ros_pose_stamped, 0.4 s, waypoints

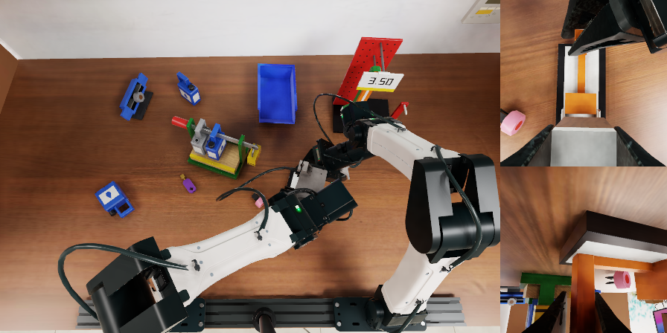R 339 -95 50, -6 70 -71, -100 -8 0, 19. L 246 -77 106, 48 -16 -86, -29 -96 1, 42. Camera 56 36 790, 37 1 -93, -1 -100 -1
right_pose: {position: {x: 0.3390, y: -0.0951, z: 0.0503}, orientation: {x: -0.680, y: 0.628, z: 0.280, w: 0.256}}
right_gripper: {position: 0.0188}
left_pose: {position: {x: 0.2456, y: -0.0766, z: 0.1062}, orientation: {x: 0.955, y: -0.142, z: 0.257, w: 0.044}}
left_gripper: {position: 0.0416}

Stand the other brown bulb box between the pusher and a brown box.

right_pose: {position: {x: 0.3387, y: -0.0949, z: 0.0501}, orientation: {x: -0.679, y: 0.628, z: 0.280, w: 0.256}}
right_gripper: {position: 0.0177}
left_pose: {position: {x: 0.2450, y: -0.0730, z: 0.0856}, orientation: {x: 0.957, y: -0.139, z: 0.252, w: 0.038}}
left_gripper: {position: 0.0282}
